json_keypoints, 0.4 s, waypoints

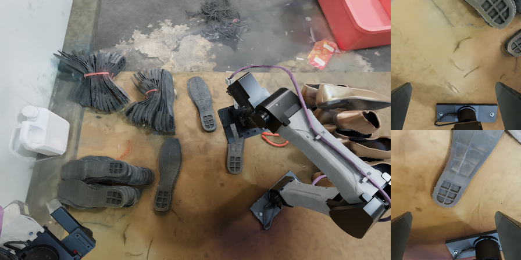R 239 -236 165, 27 -6 -96, -35 -94 -4, 87. L 276 274 298, 45 0 -89, 1 -100 0, 87. Camera 167 13 821, 25 -21 -95, -64 -77 0
{"right": {"points": [206.6, -229.0, 280.6, 258.0, -186.1, 167.5, 220.6, -286.3, 163.2]}, "left": {"points": [221.9, 273.9, 404.8, 276.6, 220.8, 297.8, 275.0, 327.8, 297.4]}}

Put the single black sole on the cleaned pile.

{"right": {"points": [192.7, -199.2, 178.0, 241.8, -172.8, 59.0, 168.8, -251.0, 59.6]}}
